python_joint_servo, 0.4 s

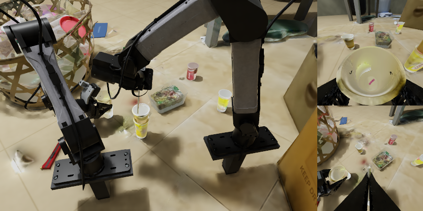R joints 67 105 66 -39 54 78, 262 50 253, 79 -21 -58, -28 -96 -4, 3. L joints 24 135 49 4 70 81, 341 192 94, 41 -85 -33, -90 -44 -1, 63. Camera -331 102 679, 71 -14 -69, -20 -98 0
right.servo_j([1.176, 1.828, 1.149, -0.675, 0.938, 1.366])
right.gripper.move(0.003)
left.servo_j([0.413, 2.361, 0.860, 0.075, 1.213, 1.422])
left.gripper.move(0.063)

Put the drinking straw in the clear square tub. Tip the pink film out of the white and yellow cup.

right.servo_j([1.174, 1.758, 1.225, -0.817, 0.947, 1.359])
right.gripper.move(0.001)
left.servo_j([0.412, 2.324, 0.861, 0.050, 1.210, 1.419])
left.gripper.move(0.062)
